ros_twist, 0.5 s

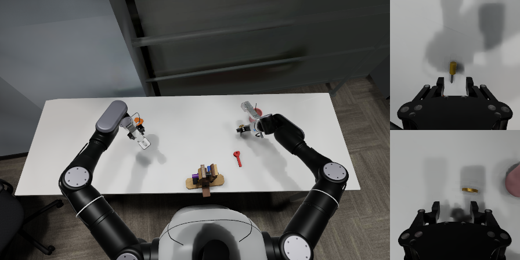R 574 -235 64, 38 25 -89, 36 -93 -10, 43. L 539 323 122, 9 -6 -99, -61 79 -10, 31. Camera 59 29 1159, 43 0 -90, -5 -100 -2

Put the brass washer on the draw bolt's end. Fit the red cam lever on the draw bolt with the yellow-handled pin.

right_twist: {linear: {x: 0.030, y: -0.020, z: -0.011}, angular: {x: -0.18, y: 0.13, z: -0.22}}
right_gripper: {position: 0.043}
left_twist: {linear: {x: 0.021, y: -0.011, z: -0.086}, angular: {x: 0.19, y: -0.01, z: -0.17}}
left_gripper: {position: 0.031}
